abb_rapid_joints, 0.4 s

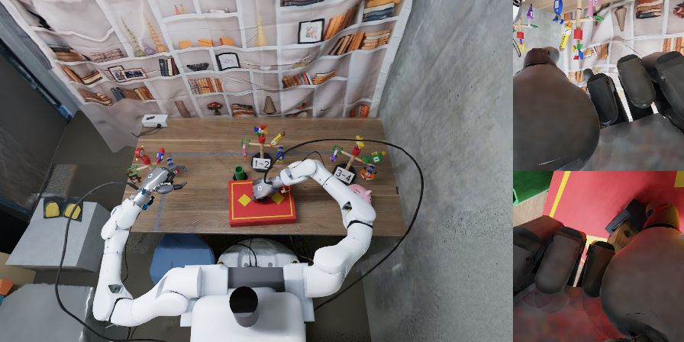R joints -1 -46 -64 -92 -66 62 3, 450 -31 97, 25 2 -97, 1 -100 -2, 47, tips -42 -136 235, -40 -193 235, -9 -140 134, 11 -142 126, 27 -153 114. L joints 88 56 -29 -101 -6 -41 -14, 449 299 329, 26 -77 -58, 92 2 39, 39, tips -42 145 229, -42 194 229, -13 148 138, 9 151 137, 24 157 120. Camera -110 -33 1416, 47 2 -88, 0 -100 -2
T_ROB_R: MoveAbsJ [-1.4,-45.7,-64.1,-92.4,-66.4,61.5,2.9], vmax, fine, tool0;
T_ROB_R: g_MoveTo 46.8;
T_ROB_R: Set_thumb [-41.9,-136.4,234.9];
T_ROB_R: Set_index [-39.5,-193.0,235.1];
T_ROB_R: Set_middle [-8.7,-140.2,134.4];
T_ROB_R: Set_ring [11.1,-142.2,126.1];
T_ROB_R: Set_little [27.2,-152.6,113.7];
T_ROB_L: MoveAbsJ [87.9,55.8,-29.5,-100.8,-5.6,-41.3,-13.6], vmax, fine, tool0;
T_ROB_L: g_MoveTo 39.4;
T_ROB_L: Set_thumb [-42.4,145.0,228.6];
T_ROB_L: Set_index [-42.1,194.4,229.4];
T_ROB_L: Set_middle [-13.1,148.5,138.4];
T_ROB_L: Set_ring [9.0,150.5,137.2];
T_ROB_L: Set_little [24.0,157.3,119.5];

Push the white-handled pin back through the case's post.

T_ROB_R: MoveAbsJ [1.2,-49.7,-62.6,-98.3,-53.8,62.0,12.8], vmax, fine, tool0;
T_ROB_R: g_MoveTo 48.8;
T_ROB_R: Set_thumb [-41.9,-136.5,234.9];
T_ROB_R: Set_index [-39.5,-192.9,235.1];
T_ROB_L: g_MoveTo 38.5;
T_ROB_L: Set_thumb [-42.4,144.9,228.6];
T_ROB_L: Set_index [-42.2,194.7,229.5];
